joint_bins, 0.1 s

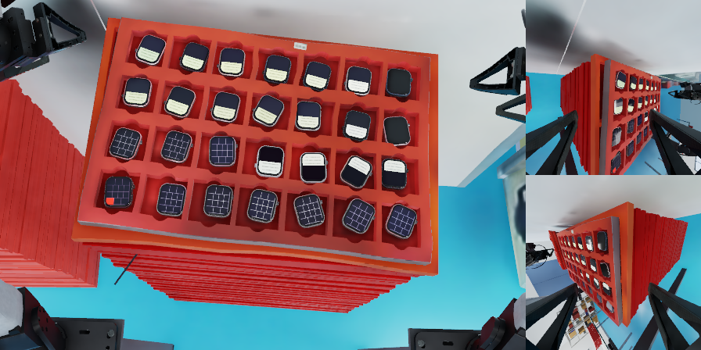R joints -23 128 91 -66 -47 -20, 389 -340 44, 14 73 -67, -10 -66 -75, 97. L joints 17 111 81 -46 42 2, 421 318 107, 37 -59 -72, 1 -77 64, 97. Camera -2 0 850, 30 1 -95, 3 -100 0

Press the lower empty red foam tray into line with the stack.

done
